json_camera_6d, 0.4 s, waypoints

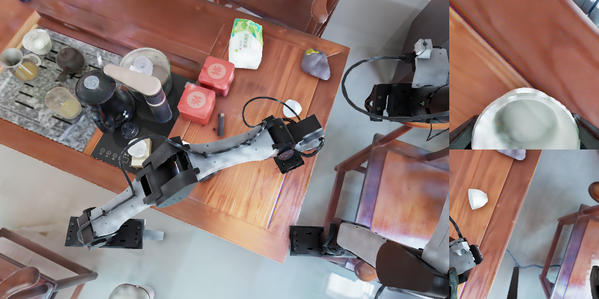R 345 -95 565, 1 -17 99, 100 1 -1, 98. L 183 16 826, 29 17 94, 40 87 -28, 65. Camera 819, 1 -31 -95
{"right": {"position": [0.345, -0.095, 0.565], "rotation": [0.011, -0.985, -0.170, 1.000, 0.012, -0.010], "gripper": 0.098}, "left": {"position": [0.183, 0.016, 0.826], "rotation": [0.869, -0.460, -0.183, 0.402, 0.872, -0.280], "gripper": 0.065}}

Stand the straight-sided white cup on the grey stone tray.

{"right": {"position": [0.345, -0.095, 0.565], "rotation": [0.011, -0.985, -0.170, 1.000, 0.013, -0.010], "gripper": 0.098}, "left": {"position": [0.182, 0.016, 0.827], "rotation": [0.869, -0.461, -0.182, 0.402, 0.871, -0.283], "gripper": 0.057}}
